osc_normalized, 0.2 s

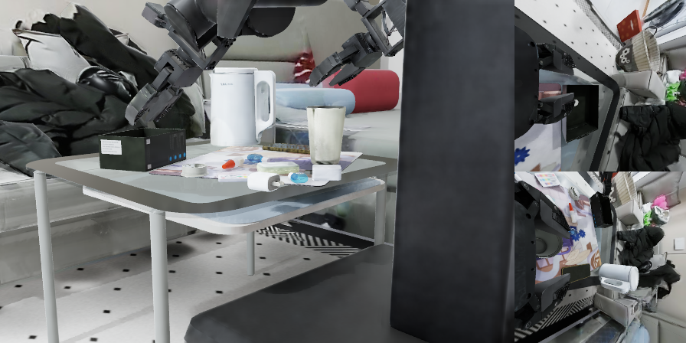R 264 -219 169, 80 14 -59, 17 -99 -1, 82. L 404 167 110, 61 29 -74, 43 -90 0, 46. Camera -510 720 198, 71 -68 -18, -69 -72 0

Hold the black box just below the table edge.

[0.000, 0.000, 0.000, 0.000, 0.000, 0.000, -1.00, 0.063, 0.024, -0.088, 0.000, 0.002, -0.004, -0.09]
